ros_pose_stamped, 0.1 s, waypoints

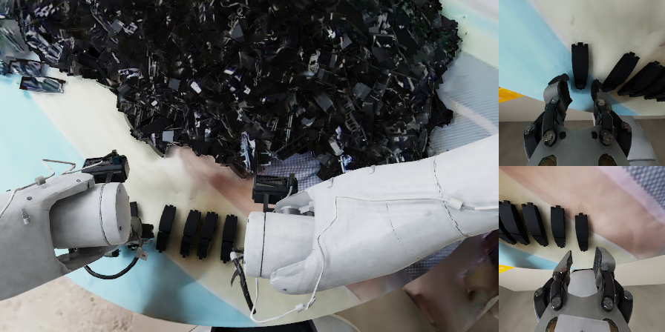R 268 -30 39, 1 0 -100, -19 -98 0, 41. L 339 211 15, 0 0 -100, -2 -100 0, 37. Camera 226 22 863, 24 -3 -97, -13 -99 0
right_pose: {position: {x: 0.2679, y: -0.0297, z: 0.0387}, orientation: {x: -0.996, y: 0.094, z: -0.003, w: 0.002}}
right_gripper: {position: 0.0411}
left_pose: {position: {x: 0.3391, y: 0.2115, z: 0.0154}, orientation: {x: 1.000, y: -0.009, z: 0.001, w: 0.000}}
left_gripper: {position: 0.0369}

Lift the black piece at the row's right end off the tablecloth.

right_pose: {position: {x: 0.2670, y: -0.0278, z: 0.0209}, orientation: {x: -0.996, y: 0.094, z: -0.001, w: 0.001}}
right_gripper: {position: 0.0398}
left_pose: {position: {x: 0.3398, y: 0.2112, z: 0.0226}, orientation: {x: 1.000, y: -0.009, z: 0.001, w: -0.001}}
left_gripper: {position: 0.0401}
